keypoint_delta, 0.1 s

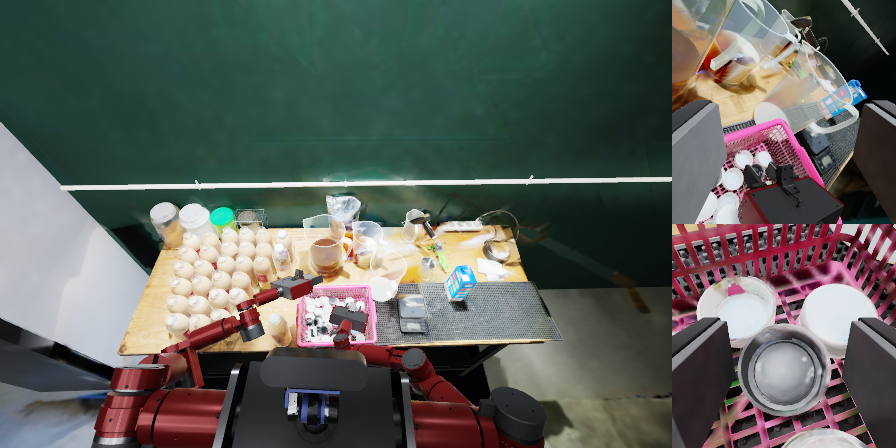R 92 1230 538, 22 66 72, 96 -1 -29, 48. L -71 982 548, 76 35 55, 62 -63 -47, 57. Camera 1269, 1 77 64, 100 -1 0

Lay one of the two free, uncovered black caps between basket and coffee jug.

R500501500505499499495500502 L500500500497503502503498497
